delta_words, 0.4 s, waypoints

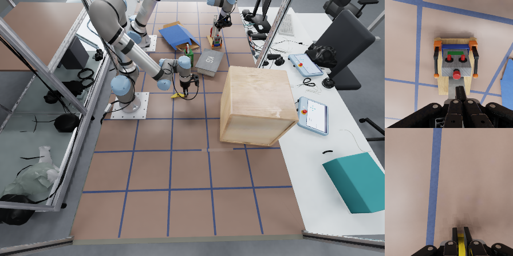R -35 969 831, 0 100 0, 14 0 -99, 11. L 247 812 1434, -8 93 36, -98 0 -22, 1. Camera 993, 2 87 49, 100 -2 0

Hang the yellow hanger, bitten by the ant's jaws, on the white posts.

R right 1 up 31 near 1 tipaway 0 close 11 L right 0 close 1
